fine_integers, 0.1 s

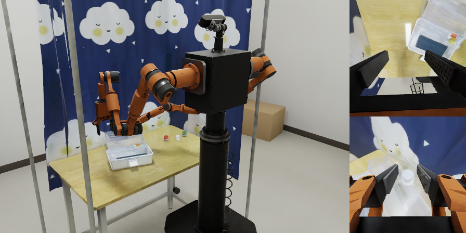R 636 173 161, 68 54 -50, 62 -78 0, 40. L 464 403 242, 3 -1 -100, 1 -100 1, 73. Camera -1038 1140 935, 72 -60 -34, -64 -77 0
63579,17300,16147,-23317,-8114,-13402,3991,46410,40296,24174,31360,131,485,7260

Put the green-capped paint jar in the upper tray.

62906,16765,19165,-23324,-8025,-13383,4082,46400,40301,24151,31374,141,495,7260
